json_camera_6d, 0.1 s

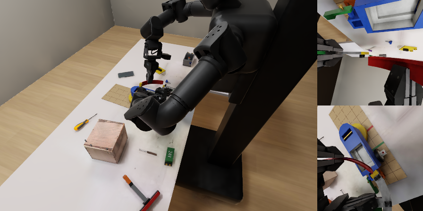R -58 -158 1014, -15 85 51, 56 49 -67, 4. L 67 -90 998, 57 -34 75, 14 -86 -49, 7. Camera 851, 0 -68 -73
{"right": {"position": [-0.058, -0.158, 1.014], "rotation": [0.817, -0.185, 0.546, 0.558, 0.492, -0.668], "gripper": 0.004}, "left": {"position": [0.067, -0.090, 0.998], "rotation": [-0.812, -0.385, 0.439, 0.140, -0.858, -0.494], "gripper": 0.007}}

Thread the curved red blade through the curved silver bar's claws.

{"right": {"position": [-0.058, -0.157, 1.014], "rotation": [0.817, -0.181, 0.547, 0.558, 0.487, -0.672], "gripper": 0.000}, "left": {"position": [0.067, -0.089, 0.998], "rotation": [-0.811, -0.385, 0.439, 0.140, -0.858, -0.494], "gripper": 0.000}}
